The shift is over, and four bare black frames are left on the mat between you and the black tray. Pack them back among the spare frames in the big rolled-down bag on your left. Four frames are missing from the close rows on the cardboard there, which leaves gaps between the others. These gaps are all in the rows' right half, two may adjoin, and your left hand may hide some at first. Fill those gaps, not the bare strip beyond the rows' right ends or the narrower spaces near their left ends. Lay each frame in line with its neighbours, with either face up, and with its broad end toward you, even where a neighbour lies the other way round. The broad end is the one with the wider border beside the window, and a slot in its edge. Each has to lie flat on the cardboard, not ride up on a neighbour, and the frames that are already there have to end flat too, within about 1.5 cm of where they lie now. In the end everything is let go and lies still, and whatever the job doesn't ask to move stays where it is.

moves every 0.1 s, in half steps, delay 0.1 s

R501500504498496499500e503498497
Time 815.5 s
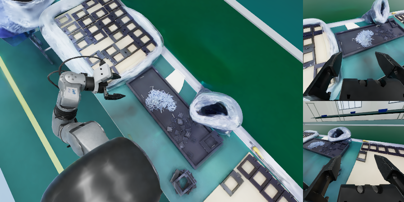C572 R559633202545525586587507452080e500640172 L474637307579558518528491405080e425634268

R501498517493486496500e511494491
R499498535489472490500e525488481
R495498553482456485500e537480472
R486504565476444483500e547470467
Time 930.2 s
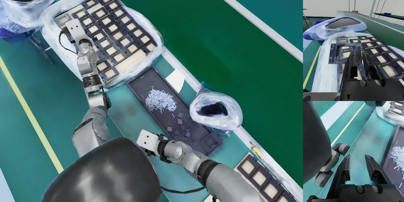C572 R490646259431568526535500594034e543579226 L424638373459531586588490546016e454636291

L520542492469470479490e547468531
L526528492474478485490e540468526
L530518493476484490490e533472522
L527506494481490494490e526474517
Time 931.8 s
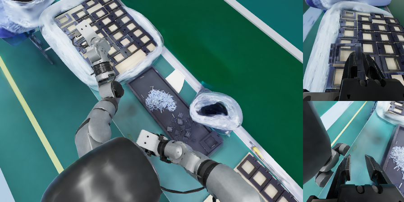C572 R490646259431568526535500594034e543579226 L431648370451558565576491565016e464629298

hold
L499510497
L495518496
L493522496501500503490
L493522496
L493520496
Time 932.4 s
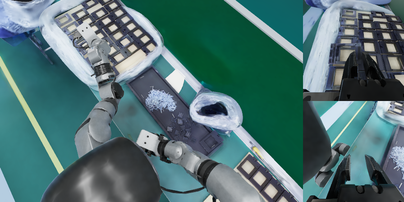C572 R490646259431568526535500594034e543579226 L431651369451558565576492564016e464630297

L491516495
L493514496
L494512498
L496512499
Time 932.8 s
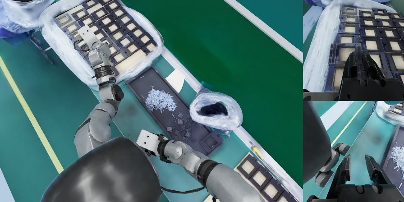C572 R490646259431568526535500594034e543579226 L430653369451557566576492564016e464631296

L496516499
L497514497
L497512497
L497510497
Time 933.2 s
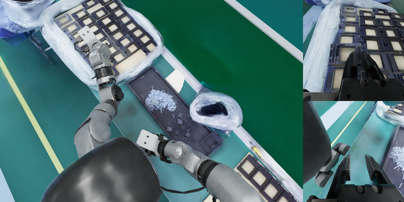C572 R490646259431568526535500594034e543579226 L430654369451557566576492564016e463632296

L497508497
L499508497
L502506494
L503504492
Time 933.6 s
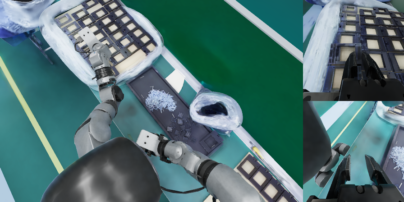C572 R490646259431568526535500594034e543579226 L430655369451557566576492564016e464632295

L503500492
L497502495492500493490
L496506499484502486490
L494504500486502487490
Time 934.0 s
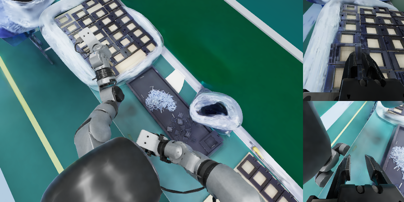C572 R490646259431568526535500594034e543579226 L429654368452560564576492565016e463632296

L503512497491502490490
L503510497494502500490
L502506501494500504490
L502506501494500504490
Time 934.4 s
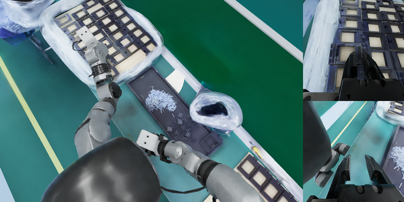C572 R490646259431568526535500594034e543579226 L429657368454565561576493564016e462629297

L501502503496500507490
L501504503493500508490
L501504503492500510490
L501504503496500507490
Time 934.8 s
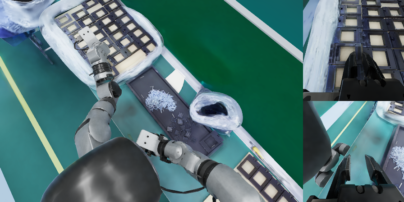C572 R490646259431568526535500594034e543579226 L430658368452565558576499564016e462628298

L501500503
hold
hold
hold
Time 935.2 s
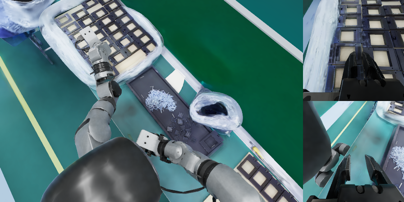C572 R490646259431568526535500594034e543579226 L430658368451565558576500565016e462628298

hold
L500498500500502500514
L500498500500502500508
L500498500500500500505
hold
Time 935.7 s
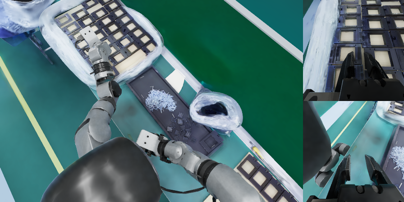C572 R490646259431568526535500594034e543579226 L430658368451565558577501564023e462628298

hold
hold
L500486500
L500474500
L500470500
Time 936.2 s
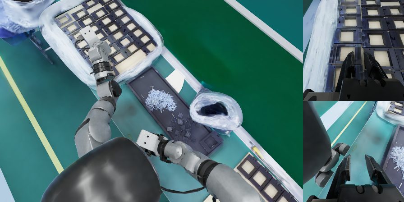C572 R490646259431568526535500594034e543579226 L430656368451565558577500564023e462627298

L502470494500500500540
L506472489499500502540
L508468488499500502540
L511470487498500499523
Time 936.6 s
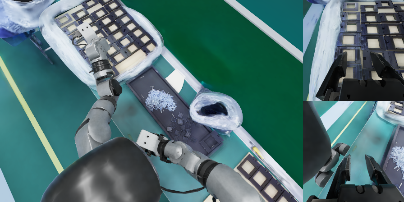C572 R490646259431568526535500594034e543579226 L430650367451565558576500564068e463626299

L511472487498500499511
L511472485
L513474486
L510480489
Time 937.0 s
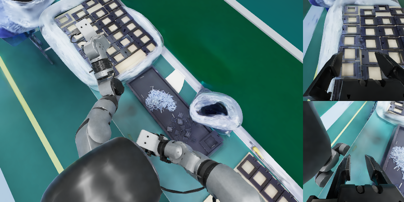C572 R490646259431568526535500594034e543579226 L432645365451565558576500565078e465625299

L506490494
L505498497
L504500499
L504502499
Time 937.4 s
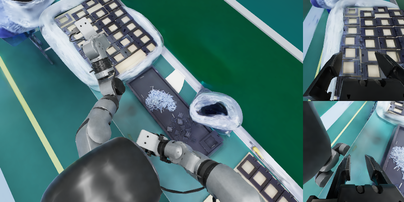C572 R490646259431568526535500594034e543579226 L432643364451565558576500565078e466625299

hold
hold
hold
L499500502e498502499
L499500504502504501500e496504499
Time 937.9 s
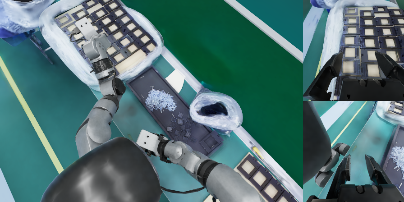C572 R490646259431568526535500594034e543579226 L433643364450565558576501565078e466625299

L500500506506508500500e493508496
L497498509511510499500e489514494
L496494511513512498500e486516491
L497492514516516497500e482518490
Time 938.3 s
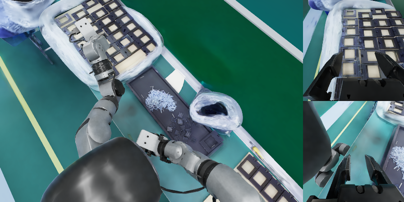C572 R490646259431568526535500594034e543579226 L432643365453562563579498561078e464627298

L501488515520522496500e479522488
L504484514522526497500e475524485
L506480513524528498500e474524483
L511476510524532498500e470524481
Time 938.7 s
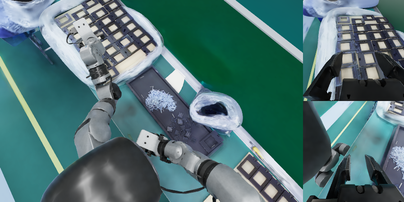C572 R490646259431568526535500594034e543579226 L432641368464554576587492548078e460631296

L515472507525536500500e467524478
L523466501525542500500e463524477
L529464495525546502500e460522474
L536462487522548503500e458520473
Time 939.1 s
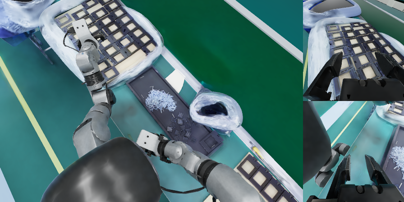C572 R490646259431568526535500594034e543579226 L437636369484542589597489523079e454635292

L544464477520552505500e457518471
L551466467518556504500e456516468
L555472455515558507500e455514466
L557476443512558508500e453510463
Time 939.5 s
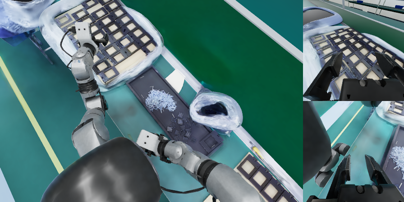C572 R490646259431568526535500594034e543579226 L447632364514534593599493488079e446638287

L560480434508560509500e453506463
L562486424505560510500e455502464
L558492416501560511500e455498464
L552498408496560511500e457496464
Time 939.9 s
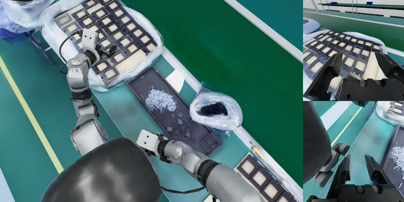C572 R490646259431568526535500594034e543579226 L460631351546535581587500450079e439639280

L545502403494558511500e459492465
L539506399490554511500e461490466
L530510398488550511500e463488466
L523510400485546512500e466486469
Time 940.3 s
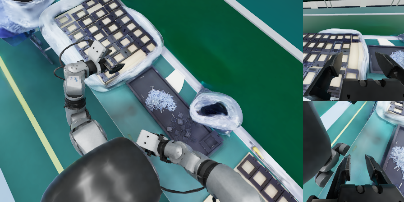C572 R490646259431568526535500594034e543579226 L470634333570545556562501422079e432638274

L515510406486542510500e470486471
L509510412486536510500e472486471
L502508420487532508500e475486475
L498504432489526509500e479486480
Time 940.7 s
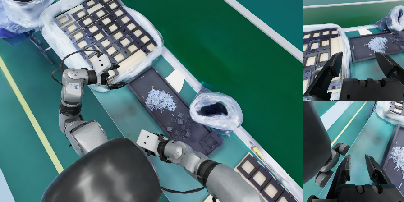C572 R490646259431568526535500594034e543579226 L475637314579555528536495407079e427636270

L493502447489518507500e482488483
L489500463492512506500e486490487
L487498481495504503500e489492490
L487496495e492494493
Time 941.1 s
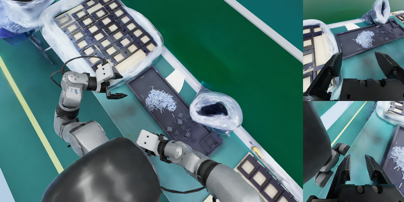C572 R490646259431568526535500594034e543579226 L476638307579558516527491404079e426635268

L486494504
L485494508502494501500
L484496509502492501500
L484496509502492501500
